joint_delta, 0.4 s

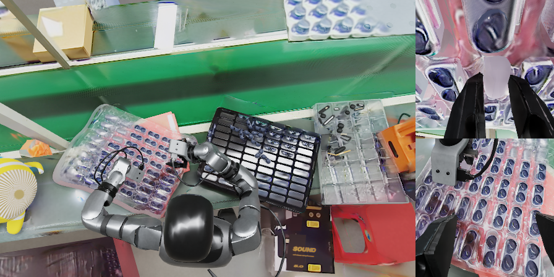R joints -64 -14 34 -4 27 60 38, 279 118 185, 7 82 -56, 100 -10 -1, 69. L joints -32 84 -47 -3 31 6 -65, 238 340 55, 10 34 -94, -94 35 3, 22. Camera 42 -28 1139, 30 1 -95, 3 -100 0

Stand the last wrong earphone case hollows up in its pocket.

R517492492478506504499501 L496516504484494498491488
